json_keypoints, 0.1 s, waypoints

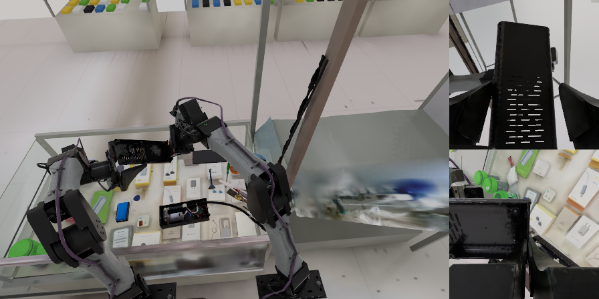R 405 138 219, 29 74 -61, 42 -67 -61, 2. L 371 228 261, 44 -85 -27, 89 40 20, 87. Camera -118 -30 861, 63 -3 -77, -8 -100 -2
{"right": {"points": [370.1, 49.8, 291.8, 400.3, 145.7, 225.3, 409.6, 131.0, 211.9]}, "left": {"points": [318.0, 330.7, 293.7, 419.2, 249.8, 271.7, 323.6, 206.9, 250.0]}}

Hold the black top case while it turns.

{"right": {"points": [367.6, 51.0, 289.4, 398.1, 146.7, 222.9, 406.5, 133.3, 210.6]}, "left": {"points": [325.7, 328.2, 298.7, 422.2, 240.9, 280.6, 326.1, 206.9, 248.3]}}
